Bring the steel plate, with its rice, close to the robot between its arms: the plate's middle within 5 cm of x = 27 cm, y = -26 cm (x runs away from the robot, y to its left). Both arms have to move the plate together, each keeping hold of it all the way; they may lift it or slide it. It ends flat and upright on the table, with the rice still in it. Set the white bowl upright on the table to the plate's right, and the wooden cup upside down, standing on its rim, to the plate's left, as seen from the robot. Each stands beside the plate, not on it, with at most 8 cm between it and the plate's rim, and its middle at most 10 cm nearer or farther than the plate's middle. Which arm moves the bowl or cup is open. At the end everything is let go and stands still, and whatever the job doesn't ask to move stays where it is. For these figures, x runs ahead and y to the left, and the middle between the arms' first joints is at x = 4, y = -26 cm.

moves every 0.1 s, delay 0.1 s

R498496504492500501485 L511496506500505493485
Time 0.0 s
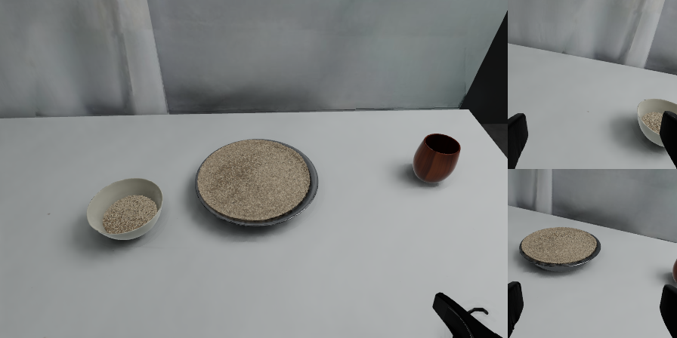C544 R555569289462521590592498540100 L411572292481523596597489522100

R495491508484501503485 L521492511500509486485
R492486514478501505493 L529486516500512481492
R491483518477502506500 L532480518501513478500
R489486523477502507500 L533479519501512477500
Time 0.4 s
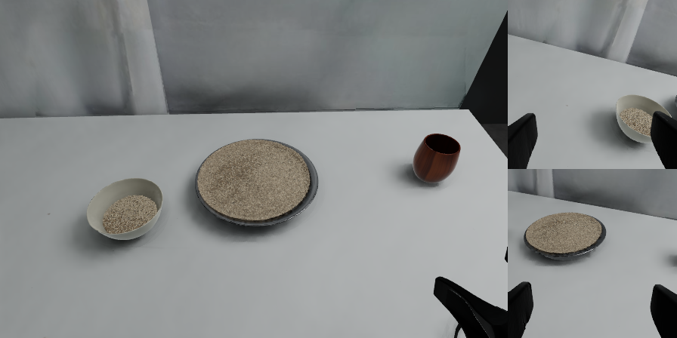C544 R553568291461536585592506539086 L417572295493527596596477514085

R488488526477502507500 L533480519500511476500
R488491532477502508500 L533481520498509475500
R487493535477501509500 L532481521497508475500
R487496539479500510500 L532482522496507476500
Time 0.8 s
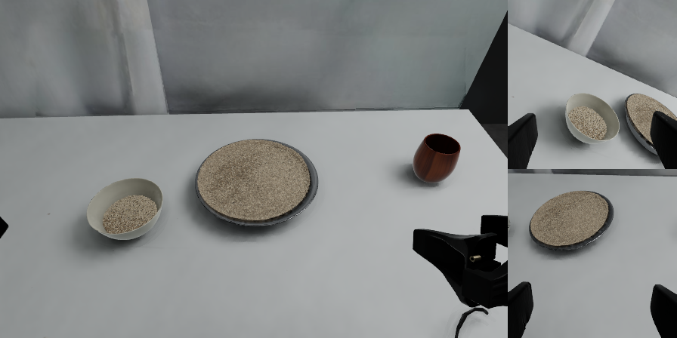C544 R550564300460555573592524532086 L427567301512529595589454503085

R487499541479500510500 L532484523496506476500
R491500530486500507500 L523488517497504483500
R492503530487500507500 L521490517496502484500
R492507534486501508500 L524492519495502483500
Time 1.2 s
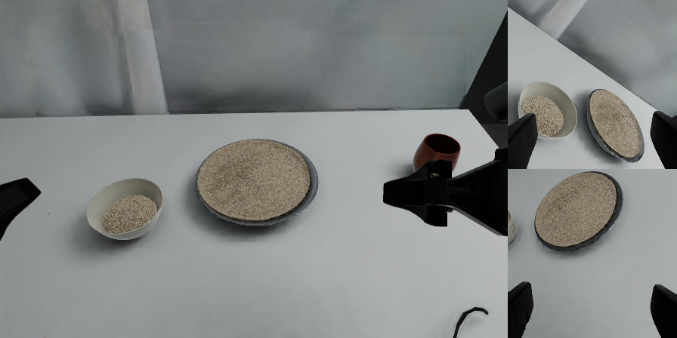C544 R546565312455566560589539524086 L436565307524530592576435502085

R493503532488501508500 L522492517495501484500
R494508534488501508500 L523494518495500484500
R495511536487501509500 L525496519494499484500
R495511535488501509500 L525498519494499485500
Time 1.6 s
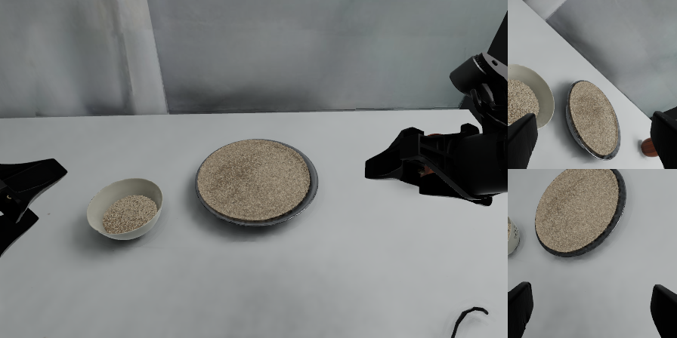C544 R544569323450571549585550515086 L444564312531533589564424506085

R496514535488501510500 L526500519493498486500
R497517536489501511500 L526504520492497487500
R498518536489501511500 L526505520492497488500
R499521536489501511500 L526510519491495489500
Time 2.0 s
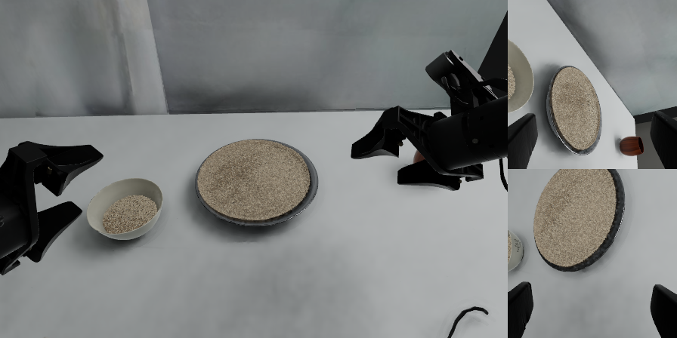C544 R543575335443572540580560505086 L452567318536536586550415515085

R500523535490501511500 L528513517490495490500
R501524535490501512500 L528516517490494490500
R500515524494500509500 L519511512493496493500
R501517522494501509500 L519514510493495494500
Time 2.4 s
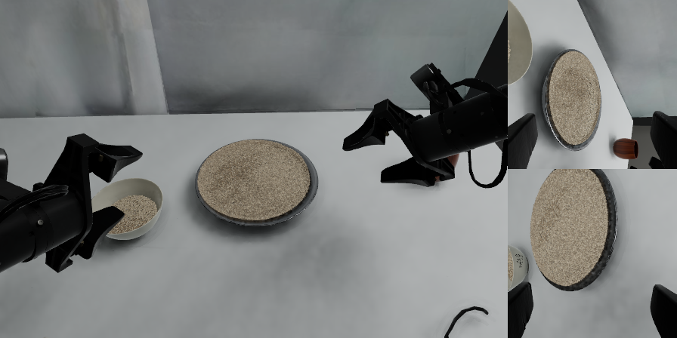C544 R543584346436569533572569494086 L461573323535544583540413529085

R502521524494501510500 L523518510492494494500
R503527529492502511500 L527525510490492494500
R503520522494501509500 L520518508493493495500
R502514515496501507500 L519521505493493496500
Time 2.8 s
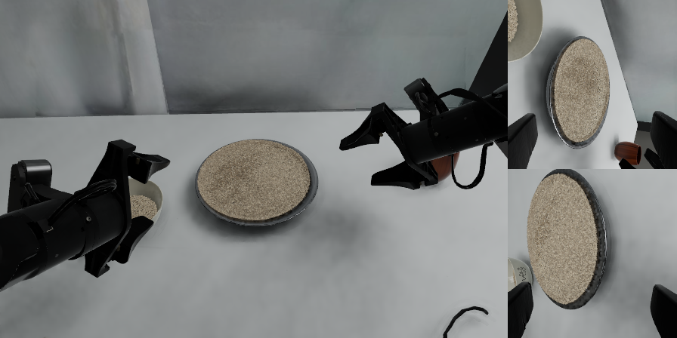C544 R544592353430565529565575486086 L468580325533550580534415540085

R502509511498500506500 L519524503492493497500
R502507510498500505500 L520526502492492498500
R502506509499500504500 L517524502493493498500
R501503506499500503500 L512516502496495499500
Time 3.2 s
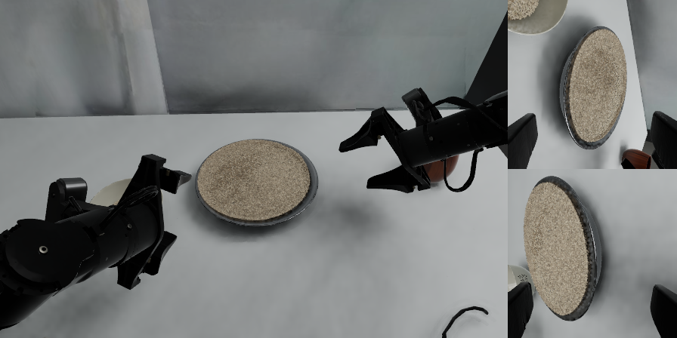C544 R545597357427563527560578482086 L473589325528557577528418550085

R500500504 L510512501497496499500
R500498503 L509510500497496500500
R500498502 L508510500497496500500
R500498502 L507509500498497500500
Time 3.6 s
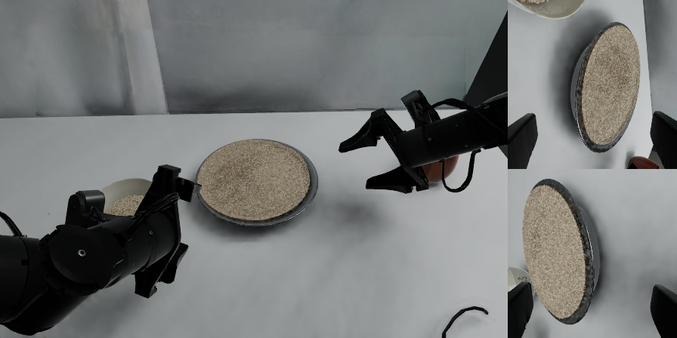C544 R545598358427562527560578482086 L476593325525560576525420555085

R500498502 L506508500499498501500
R500498501 L506507500499498500500
L506507500499498500500
L506508500498498500500
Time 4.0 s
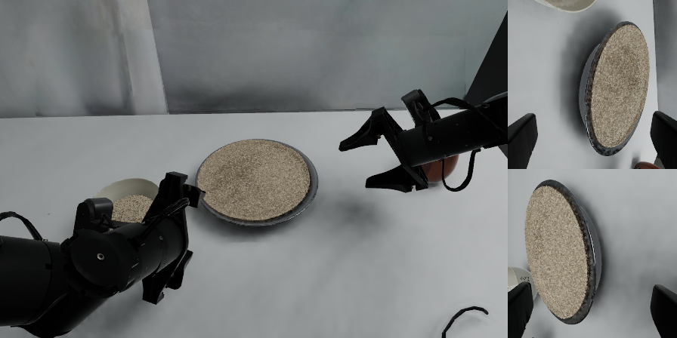C544 R545598358426562527559579482086 L477597325522562575525422557085

L505505500
L504502500
L504500501
L504500501
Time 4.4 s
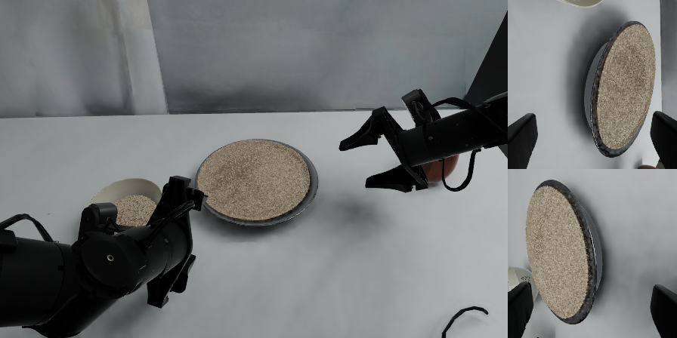C544 R545598358426561527559579482086 L478598324521564574523423559085

L503500501
L503500501
L502499501
hold
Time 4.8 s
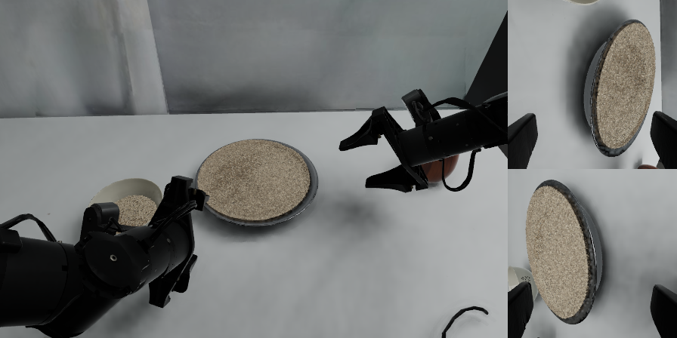C544 R545598358426561527559579482086 L478598325521563574523423559085

hold
hold
hold
R492507502499497500460 L508505508500502499460
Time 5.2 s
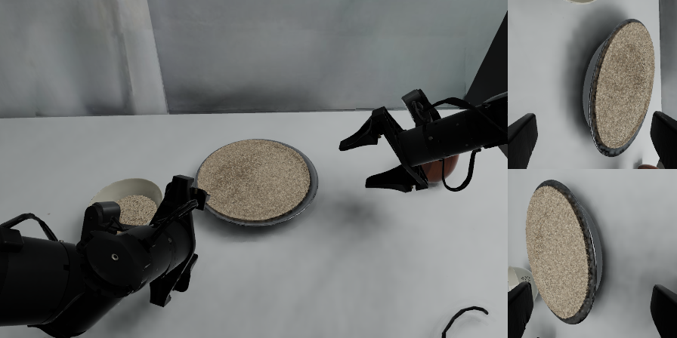C544 R545598358426561527559579482086 L479598325521563574524423559085

R484514503498494499460 L515510516500505498460
R486512502498494499460 L513508513500505497460
R482513499497493498469 L513510512498505497469
R482513498496493498482 L512512511497506498482
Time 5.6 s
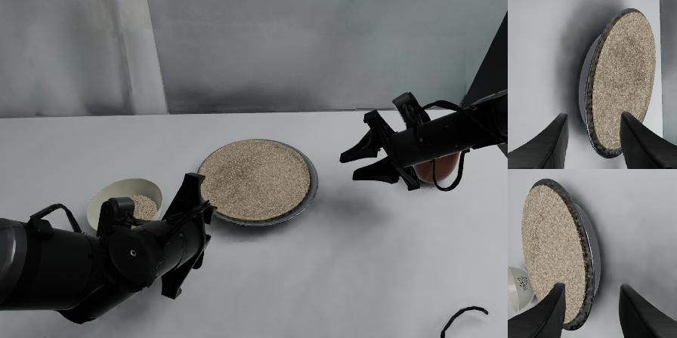C544 R542601360425561524559579483033 L482601329525563574525422558032

R482514498496494498494 L511513512497506498494
R487511497497495498500 L507509507497504499500
R489509496498496498500 L505509505497503499500
R490508497498496498500 L504509504497503500500
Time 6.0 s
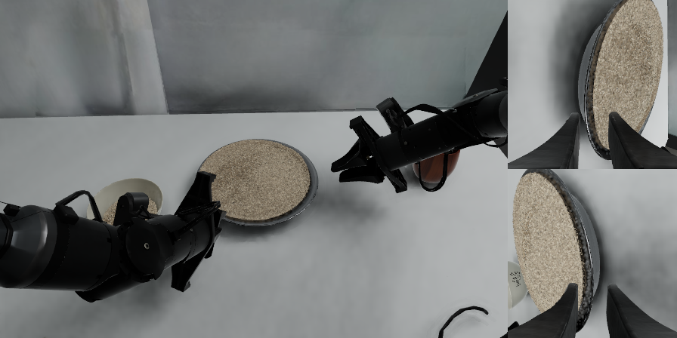C544 R538604360424563518561578484021 L485604332529564571527423558020

R490508497498496498500 L503510504497503499500
R490508497498496498500 L503509504497503499500
R490508496498497499500 L503509504497502500500
R490508496498497499500 L503508504497502500500
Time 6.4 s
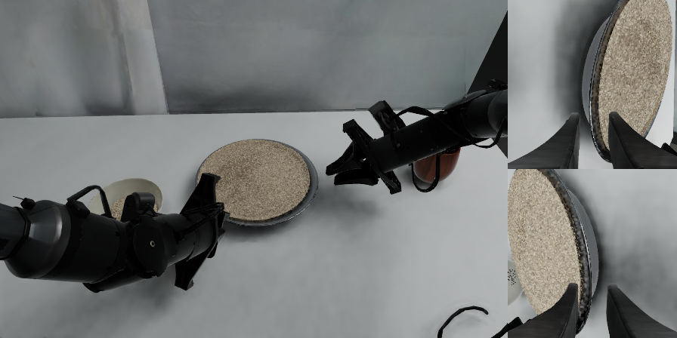C544 R536606360424564515562577485021 L486607333531565569528424559020

R490507497498497498500 L502508504497502500500
R493505498498497498500 L501506502497502500500
R495503497498498499500 L500504500
R496502496 L499502499
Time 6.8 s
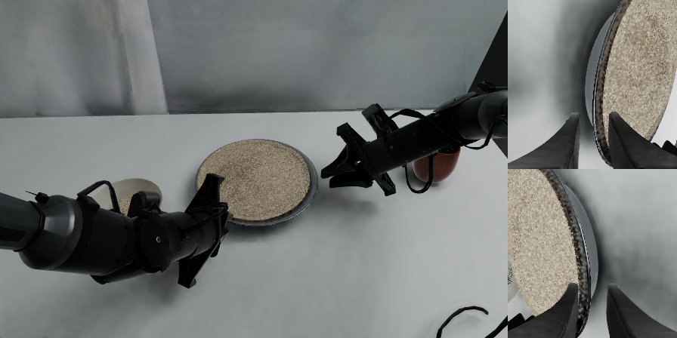C544 R534608360424564513562577485021 L487609335532567567530426560020

R497502496
R497502497
R497502497
R497501497
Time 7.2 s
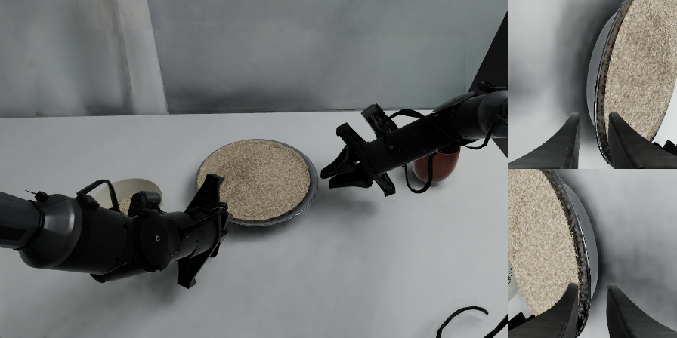C544 R534608360424564512562577485021 L487609335532567566530426560020

R498501498
hold
hold
hold
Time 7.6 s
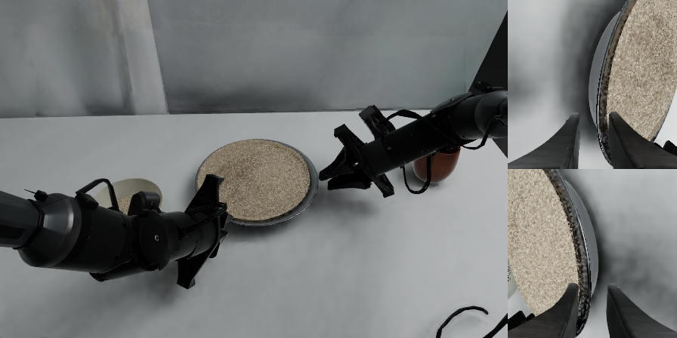C544 R533609360425565511563576485021 L487610334532568566530427561020

hold
R497502501500500500494 L502501503501500499494
R494504501501500500494 L503503506501500499494
R494505502 L503503507
R494505503 L503504508
R494505505 L503504508
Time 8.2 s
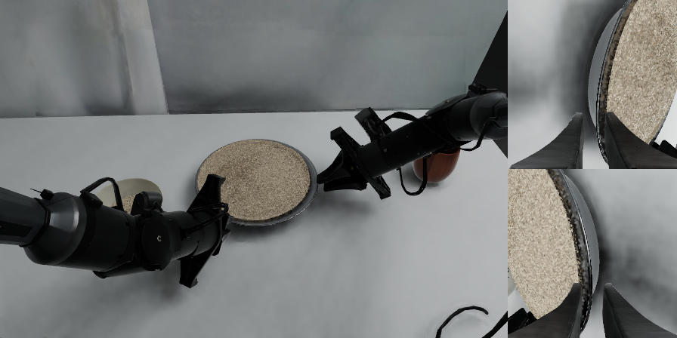C544 R532610359424565510563576485016 L488610335533568566530426561015

R495504505 L502504508
R495504506 L502503507
R495503506502501499500 L502503507
R497501506 L501502505
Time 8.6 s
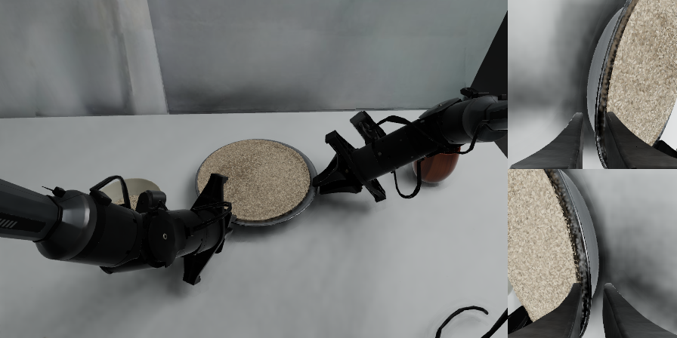C544 R530611359425565509564576485016 L489612337533568565530427561015

R499500506 L500501504
R501500505502502500485 L500501503501499500485
R502500505501502500485 L500501503501499500485
R502502504501502500495 L500502502
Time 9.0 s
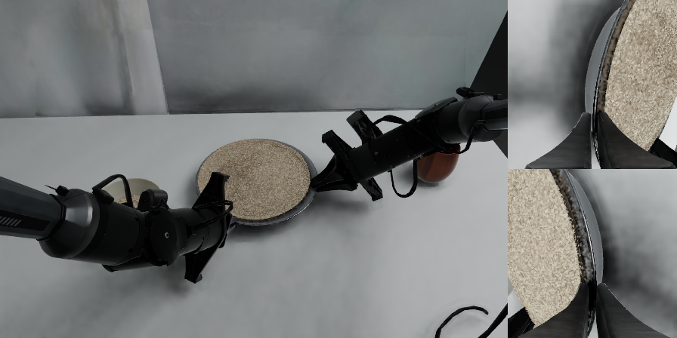C544 R529611359425565509564576486007 L489612338534567566529426561004

R502502504501502500495 L499502502
R502501504501502500495 L500501502
R502501503 L500501501
R501501503 L500501501
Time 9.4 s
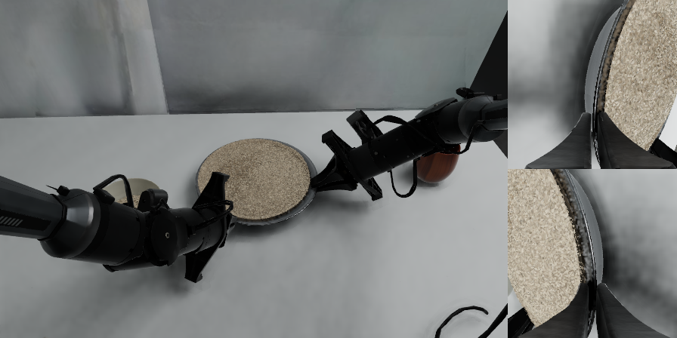C544 R529611359425565510564576487007 L489612338533567566529426560004

R501501502
hold
hold
hold
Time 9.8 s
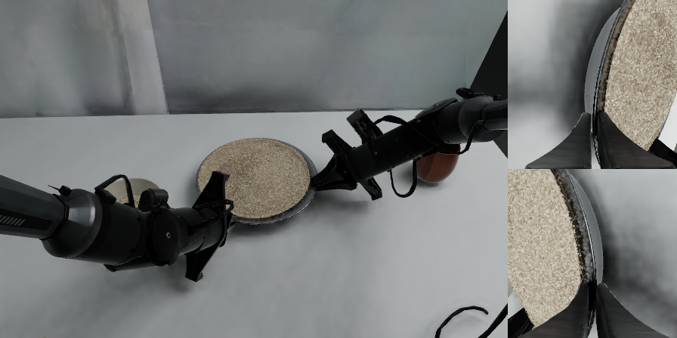C544 R529611360425565511564576487007 L489612339533567567529426560004

R498495498 L500495500
R497489497 L502489500
R497490487 L502490490
R498490478 L501491480
R498491470 L501492470
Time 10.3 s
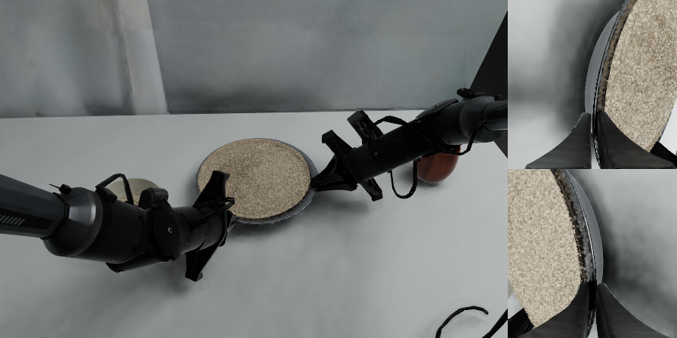C544 R529611358425565512564576486007 L489611338532568566529427561004

R497492465 L500492464
R496492462 L500492461
R496491460 L500492459
R496491458 L500492457
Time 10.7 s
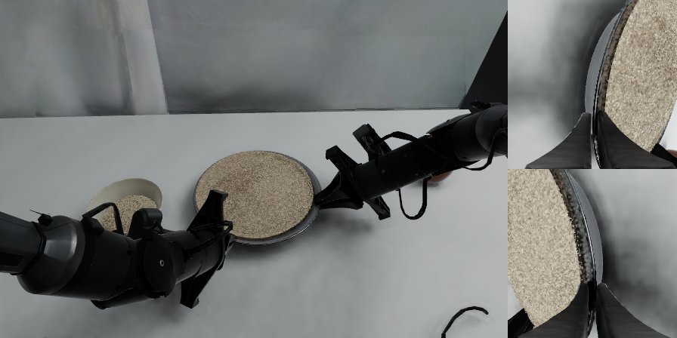C544 R529611347426566511564575484007 L489611327531568566529427562004

R496491457 L499492456
R495491456502498501495 L499492455
R495491456502498501495 L499492455
R495491471502498501495 L499492470
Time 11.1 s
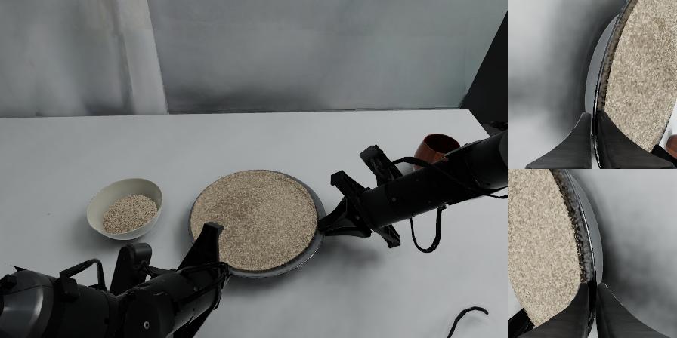C544 R529610332426566511564575483007 L488611312531568566529427562004

R495491471503498501495 L499492470
R495491467503498501495 L499492466503502500496
R495491460503498501495 L500492459502502500496
R495491459503498502495 L499492458502502500496
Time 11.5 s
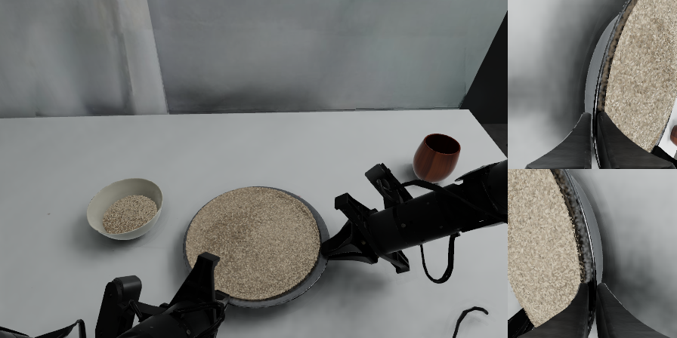C544 R528610321426567511565574483006 L488611301531568566528427562004

R495491462503498502495 L499493462503502500496
R495491467503498502495 L499493467503502500496
R494491476503498502495 L499493476503502499496
R494491481503497502495 L499493481502503500496
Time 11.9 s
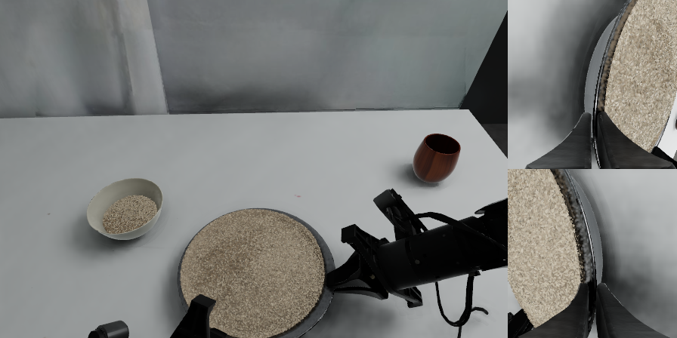C544 R528610309427567511565574483006 L488610289530568567528427562004

R495491484503497502495 L499492484502503500496
R495491485503497502495 L500493485503503500496
R495491487503498502495 L500493488503503500496
R495491492504498503495 L500493492503503500496
